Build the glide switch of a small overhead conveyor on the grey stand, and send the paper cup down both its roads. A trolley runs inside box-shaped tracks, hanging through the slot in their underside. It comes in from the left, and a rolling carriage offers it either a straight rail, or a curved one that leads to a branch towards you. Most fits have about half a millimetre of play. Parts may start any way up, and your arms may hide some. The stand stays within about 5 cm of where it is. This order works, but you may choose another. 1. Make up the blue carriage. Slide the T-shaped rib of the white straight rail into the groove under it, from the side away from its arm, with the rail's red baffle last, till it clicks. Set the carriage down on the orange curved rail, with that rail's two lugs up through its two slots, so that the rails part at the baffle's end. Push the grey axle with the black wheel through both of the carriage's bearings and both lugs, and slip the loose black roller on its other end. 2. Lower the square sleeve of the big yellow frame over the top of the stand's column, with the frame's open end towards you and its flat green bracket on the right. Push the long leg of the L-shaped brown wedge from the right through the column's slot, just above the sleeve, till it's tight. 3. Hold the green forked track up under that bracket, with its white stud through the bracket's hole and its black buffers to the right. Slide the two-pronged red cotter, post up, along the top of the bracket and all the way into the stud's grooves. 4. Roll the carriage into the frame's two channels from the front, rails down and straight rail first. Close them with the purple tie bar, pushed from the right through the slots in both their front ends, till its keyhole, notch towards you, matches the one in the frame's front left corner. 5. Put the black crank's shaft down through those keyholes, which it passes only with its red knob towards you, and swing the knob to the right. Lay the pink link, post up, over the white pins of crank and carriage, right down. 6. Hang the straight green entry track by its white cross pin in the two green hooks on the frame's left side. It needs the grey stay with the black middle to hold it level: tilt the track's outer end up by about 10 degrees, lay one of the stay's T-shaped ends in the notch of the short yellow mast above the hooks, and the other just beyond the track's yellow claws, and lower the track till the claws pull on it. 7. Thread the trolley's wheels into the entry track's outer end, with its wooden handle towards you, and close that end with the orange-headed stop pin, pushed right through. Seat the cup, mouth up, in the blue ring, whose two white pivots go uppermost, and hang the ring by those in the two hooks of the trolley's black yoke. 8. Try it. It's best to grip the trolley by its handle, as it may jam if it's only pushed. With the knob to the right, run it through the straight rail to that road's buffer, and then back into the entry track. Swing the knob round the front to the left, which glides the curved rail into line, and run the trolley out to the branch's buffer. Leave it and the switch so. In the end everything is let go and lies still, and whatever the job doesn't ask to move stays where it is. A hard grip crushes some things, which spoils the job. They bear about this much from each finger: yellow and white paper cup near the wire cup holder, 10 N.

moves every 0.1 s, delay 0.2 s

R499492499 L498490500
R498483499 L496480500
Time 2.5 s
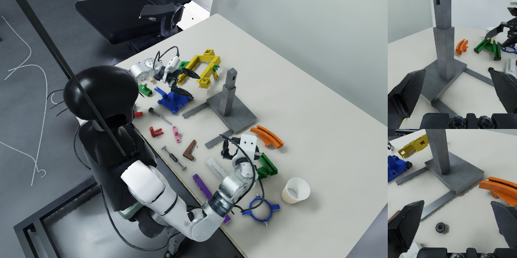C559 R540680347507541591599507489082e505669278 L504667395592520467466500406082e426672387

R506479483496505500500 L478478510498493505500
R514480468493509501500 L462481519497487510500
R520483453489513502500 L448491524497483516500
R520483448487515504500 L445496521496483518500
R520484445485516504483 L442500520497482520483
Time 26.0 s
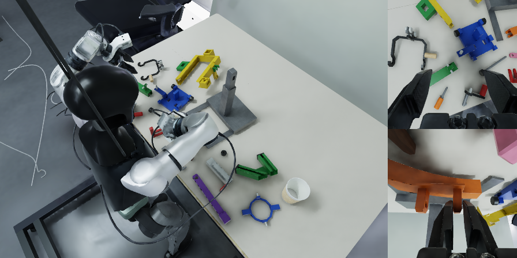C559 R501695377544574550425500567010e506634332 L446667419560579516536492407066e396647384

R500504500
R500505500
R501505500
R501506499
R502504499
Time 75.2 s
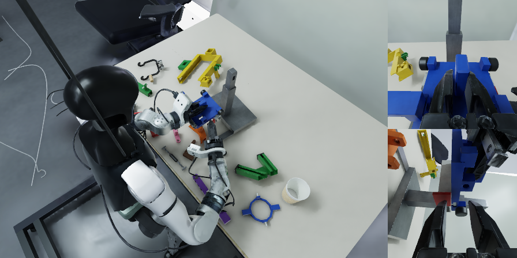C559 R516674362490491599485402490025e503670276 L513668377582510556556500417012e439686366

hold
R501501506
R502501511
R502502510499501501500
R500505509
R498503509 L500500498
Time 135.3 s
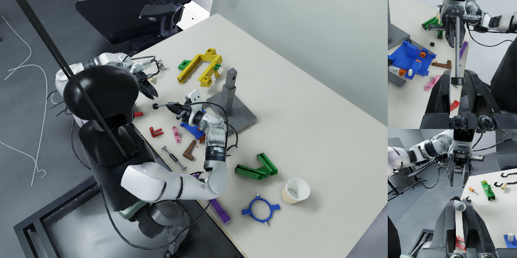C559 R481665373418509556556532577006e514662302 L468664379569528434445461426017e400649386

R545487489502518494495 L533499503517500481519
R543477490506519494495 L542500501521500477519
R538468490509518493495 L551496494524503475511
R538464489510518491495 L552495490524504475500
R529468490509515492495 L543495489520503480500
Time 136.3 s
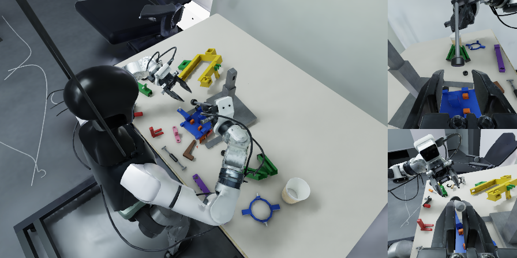C559 R508651365449514585586512550006e517654285 L496659376577518439437526427035e419663391

R503499499 L501499498
R503499499 L501499498
R502499500 L500498498
L500498498
L500498498
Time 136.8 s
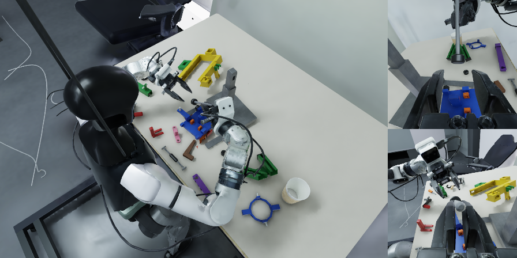C559 R509651364449513585586512549006e516654285 L496659376578518440437527427035e419663391

L500499498
L500499498
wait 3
L504500495
L508502493
L507503494500499501500
L507505495
L506504494
L507503494
L507503494
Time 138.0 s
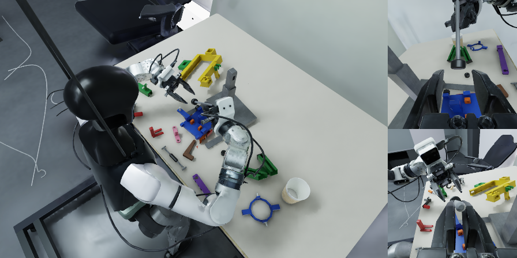C559 R509651364449513585586512549006e516654285 L499660374578517440438527426035e421664391

L506503495
L505504496
L505504496
L504503497
L502502499
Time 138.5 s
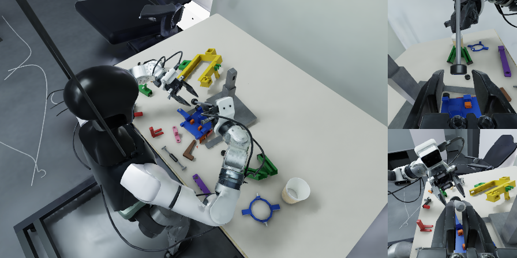C559 R509651364449513585586512549006e516654285 L502660372578517440438527427035e423664391

L500502500501500501464
L500501500500500501464
L500501499500500501479
L500501499500501501480
L500501499500501500480
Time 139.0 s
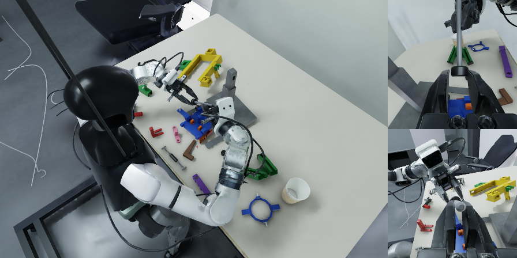C559 R509651364449513585586512549006e516654285 L503660372578517440438527426021e424665391

L499501500500500500480
hold
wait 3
R500500500500500500514
R500500500500500500513
R500500500500500500510
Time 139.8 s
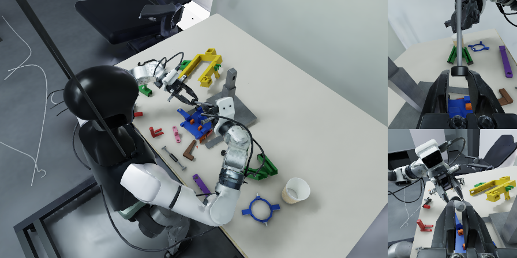C559 R509651364449513585586512549008e516654285 L503660371578517440438527426021e424665391

hold
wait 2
R504500494
R506499489
R508498487
R505497492
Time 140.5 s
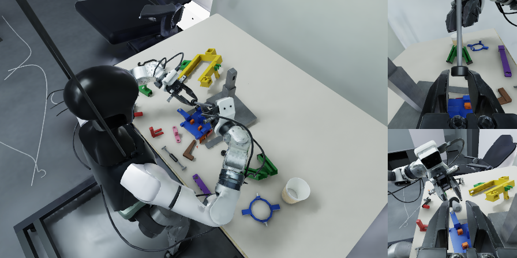C559 R510651363450514586587512548018e516654284 L502661371578518440438527427021e423665391

R504497493
R504498493
R505498492
R504498492
R504498492
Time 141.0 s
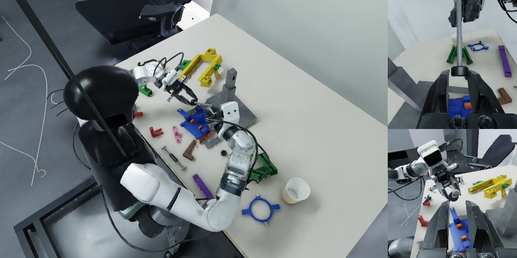C559 R512650359450513586587512549018e516652281 L502661371578518440438527426021e423665391

R504498493
R503498496
R502499498
hold
hold
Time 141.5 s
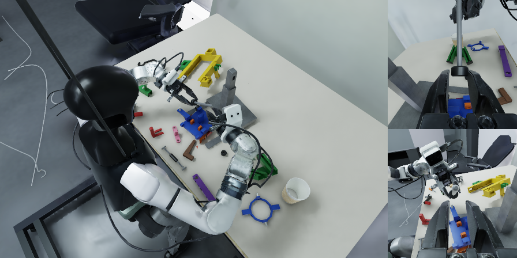C559 R513650357450513586587512549018e515652279 L502661371578518440438527426021e423664391

hold
R502503496500501499500 L494509507498499506490
R504506492500502499500 L487517514497498511490
R502524492499510496500 L481528527498495516490
R499539494499516492500 L479535537499491518490
R496546493500521488500 L480539546506488515490
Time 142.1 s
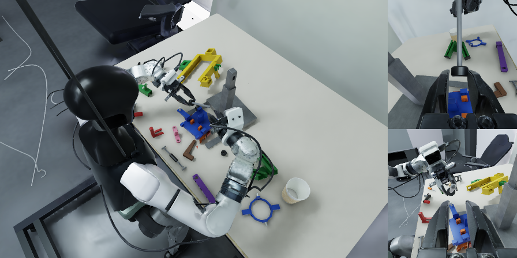C559 R515653355454514588589513545018e512653276 L498665374576525441436521426021e420663391

R495543491502522486500 L482540549513488512490
R493542488503525486500 L479540549518490511490
R493541487504527485500 L475540548519492513490
R491537486505527485500 L471538543518493514490
R489536485505527485500 L470535538516495514490
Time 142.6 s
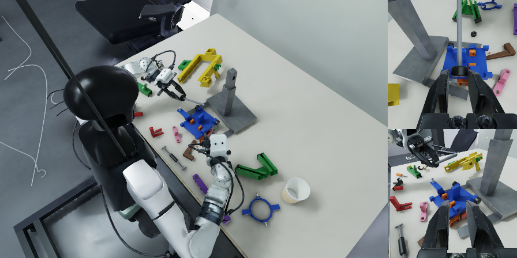C559 R513677349493520598600501507018e498661264 L490681393577549459443524421021e415660391

R482533485504525487500 L472528530512496512490
R475530486504522488500 L476523524509497510490
R472522491504515491500e453516501 L478519519507498509490
R472516494503510493500e461511503 L479518518507498509490
R479508498502504496500 L479519509505501509490
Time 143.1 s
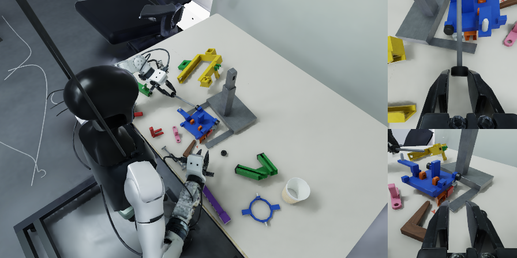C559 R509691341536512593593484466018e479670259 L480691405570567473442530424021e412657391

R484503501 L480520500502504509490
R488501502 L483519492500506509490
R490501502500498502500 L486517490499506509490
R490501502500498503500 L492512492499503507490
R490501502500498503500 L498507493499501504490
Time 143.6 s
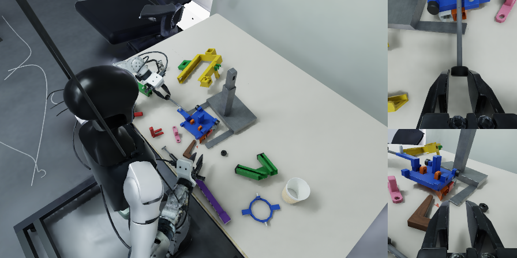C559 R506693341541509591590479462018e472672260 L474697404560575472434527430021e410657391

R492500502 L500504495
R495499501 L499503498
R497500500 L498503499
L498503500
L497503500
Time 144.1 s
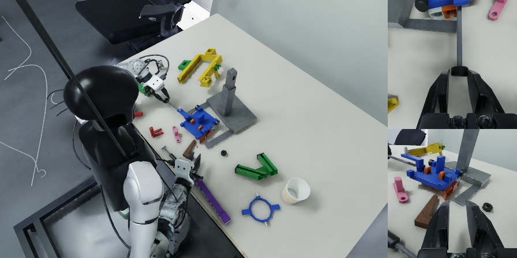C559 R504693341539510592591481463018e472672260 L474698402558576471432525431021e410657391

L497503501
L498503500
L498502501
L498501501
hold
hold
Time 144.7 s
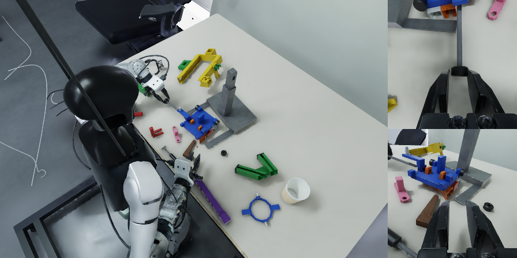C559 R504693341539510592591481463018e471672260 L473699402557576470432524431021e410657390

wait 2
L502500498
L504501496
L505501495
L504500494
L503499496
L503499496
L503499497
L503499497
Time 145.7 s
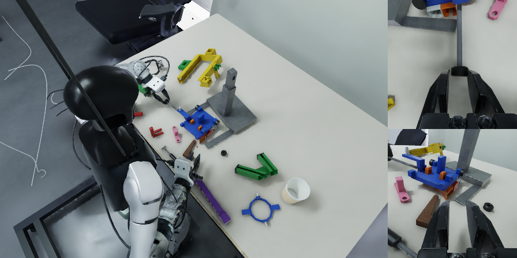C559 R504693341539510592591481463018e471672260 L474699402557577471433523429021e410657390

L502499498
L502499498
L501499499
hold
hold
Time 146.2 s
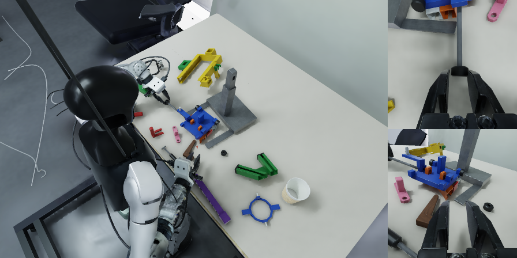C559 R504693341539510592591481463018e471672260 L474699401557577471432524430021e410657390

hold
L501499500501499499490
L502498500
L501499499
L500499501
hold
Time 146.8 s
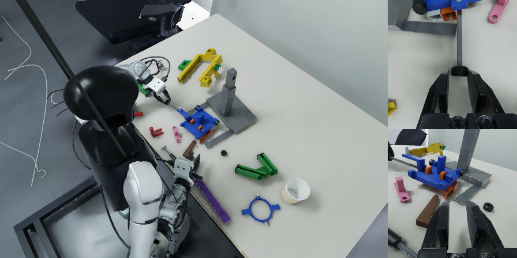C559 R504693341539510592591481463018e471672260 L475699401558576471433525430021e410657390

hold
hold
R504501507495495497482
R508503513490490495482
R515505522482484492494
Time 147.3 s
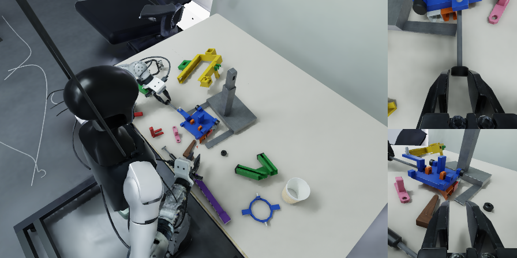C559 R504693342538511592591480465007e475672261 L475699401558576472433525430021e410657390

R519507525478481492500
R520508526475479491500
R520509525475479492500
R518509521478482493500
R517512516480486494500
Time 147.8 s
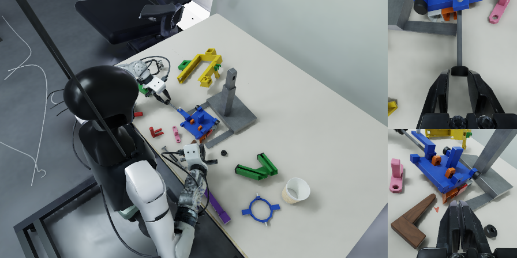C559 R510694354510535593592460505000e492672267 L475699401558576472433525430021e410657390

R515510512483489495500
R515506512486490495500
R513505509488493496500
R513503507491495496500
R511501507493496496500
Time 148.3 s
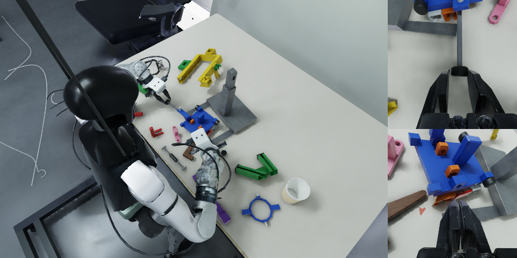C559 R514698360494556582585459534000e506669279 L475699401558576472433525430021e410657390

R512499507495496496500
R512497508495496496500
R512497509496496496500
R511496510496496496500
R511497509496497496500
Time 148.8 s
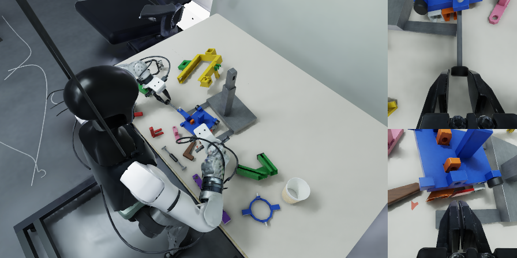C559 R516700363489565575579460546000e510667285 L475699401558576472433525430021e410657390

R511495509496497496500
R511495509496497496500
R508494511498498497500
R505494512499499497500
R503494511
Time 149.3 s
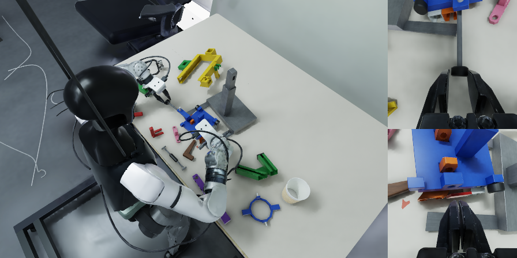C559 R517701365486571569574462555000e513665290 L475699401558576472433525430021e410657390

R504493510
R505492507
R506492507502501498500
R506490507503501498500
R506490507503501498500
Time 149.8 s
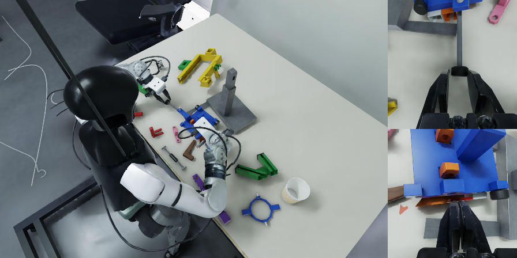C559 R516702367486573567574463556000e513665293 L475699401558576472433525430021e410657390

R506489507503501498500
R506490506503501498500
R505491506503501499500
R504493504
R504496502
R502499500
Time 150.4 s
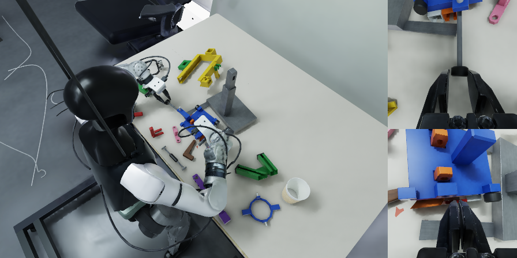C559 R517700368487572568573461555000e513665293 L475699401558576472433525430021e410657390

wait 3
L501501499
L501502498
L502502497
L503501496
L504501494
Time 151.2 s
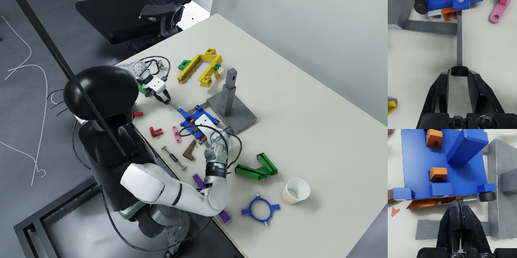C559 R518699368487571569574460555000e513665293 L475699401558576472434525429021e410657390

L504500493
L505500493
L505500493
L506500493
L507500492
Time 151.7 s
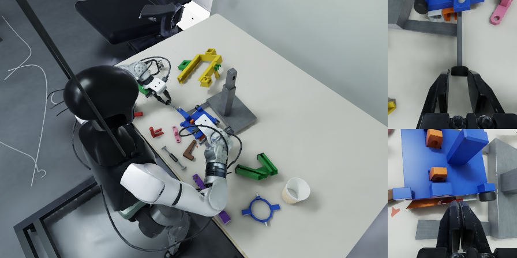C559 R518699368487571569574460555000e513665293 L476699401558577473434524429021e410657390

L508500491
L508500490
L508500489
L509500489
L508500491
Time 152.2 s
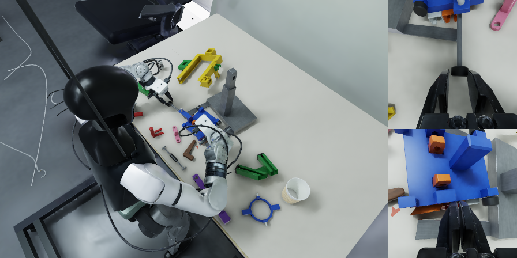C559 R518700368488572569574460555000e513665293 L478699398558576472434524429021e411657391

L508500491
L508500491
L509500490
L508500490
L508500491
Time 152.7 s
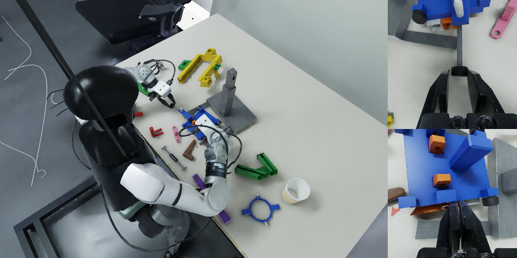C559 R518700368488572569574460555000e513665293 L480699396558576472434524428021e412658391

L508500491
L508500491
L508499491
L508500490
L508500491
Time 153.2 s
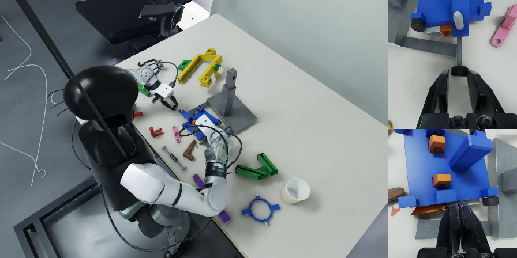C559 R518700368488572569574460555000e513665293 L483699393558576472434524428021e414659391

L508500491
L508499490
L508499490
L508499490
L507499491
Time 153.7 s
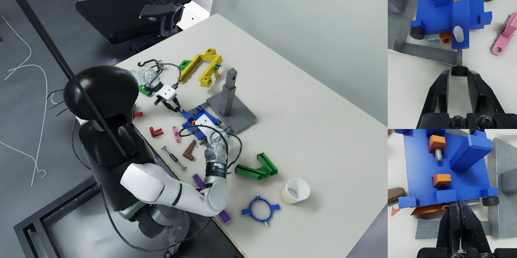C559 R518700368488572569574460555000e513665293 L486699391558576472434524428021e416660391

L508500490501503499490
L508499490501503499490
L508499490
L508499490
L508499490
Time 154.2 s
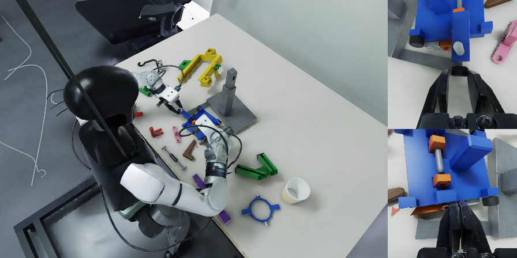C559 R518700368488572569574460555000e513665293 L488699389558576472434524429021e417661392

L508499490
L508499490
L508499489
L508499489
L507499490
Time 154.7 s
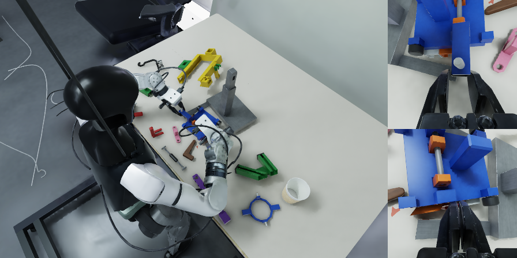C559 R518700368488572569574460555000e513665293 L491699386558576472434524429021e420662392

L508499489
L508499489
L508499489
L508499489
L508499490
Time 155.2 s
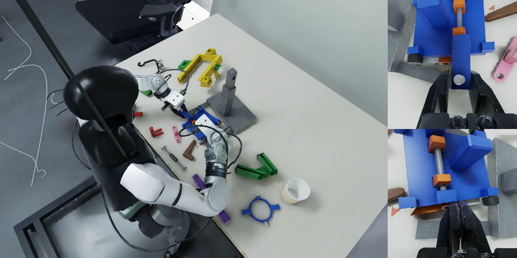C559 R518700368488572569574460555000e513665293 L493699384558576472434524429021e422662392

L506499491
L504499493
L503499494
L502499494
L502499494
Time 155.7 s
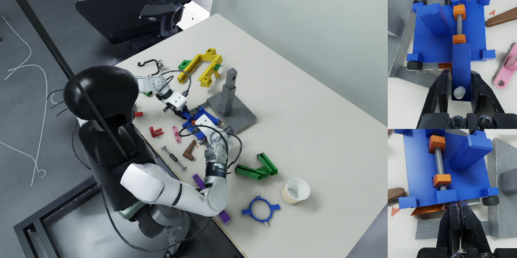C559 R518700368488572569574460555000e513665293 L494699383558576472434524429021e423663392

L501499495
L501499496
L501499497
hold
hold
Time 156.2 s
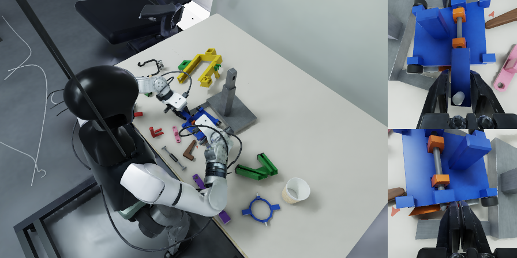C559 R518700368488572569574460555000e513665293 L495699382558576472433525430021e424663392

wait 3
L502499499500500501490
L503499498
L504500497
L503500498
L503500498
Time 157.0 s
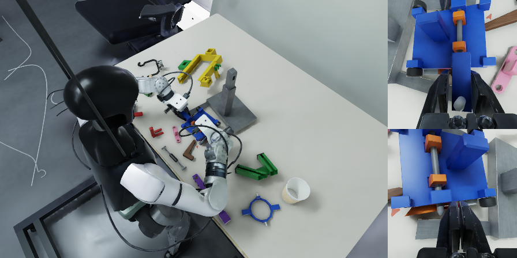C559 R518700368488572569574460555000e513665293 L495699381557577471432524430021e425663392

L502500498
L502500498
L502500498
L502500498
L500500500
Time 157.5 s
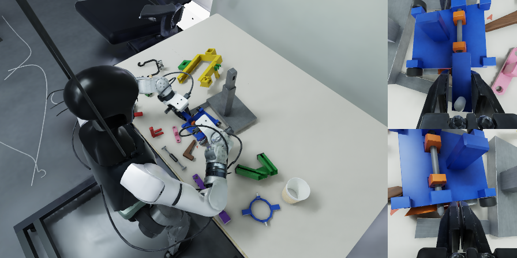C559 R518700368488572569574460554000e513665293 L496699380557577471433524430021e425663392

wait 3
R502499498
R504499496
R507498493
R509498491
R511498488
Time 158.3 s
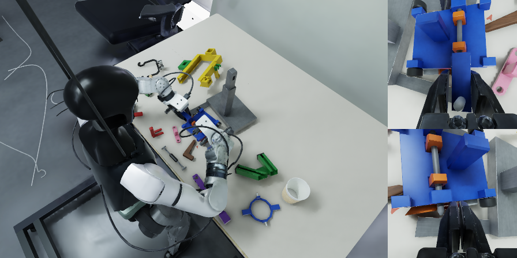C559 R518699367486571569573460556000e513664292 L496698380557577471432524431021e425663392

R513497487
R512496487
R511495487
R511495487
R511494487500501499500
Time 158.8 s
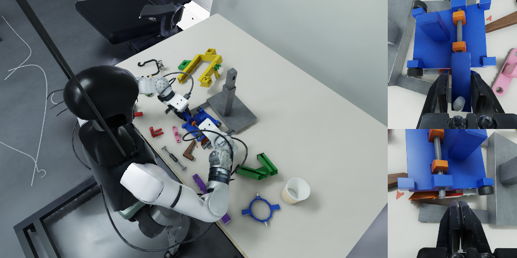C559 R521698363486571569573460556000e514663289 L496698380557577471432524431021e425663392

R509495490500499497500
R507496492499497495500
R506498494498497494536
R506500494498497493536
R505500495498496493526
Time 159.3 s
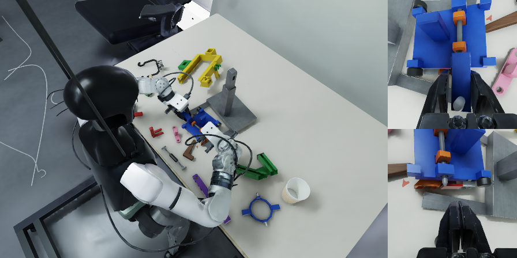C559 R522696360485571569570458558010e514661286 L496699380557577471432524431021e425663392

R505500494498496493507
R506500494498496493500
R506501494498497492500
R506501495497496492500
R506500495497496492500
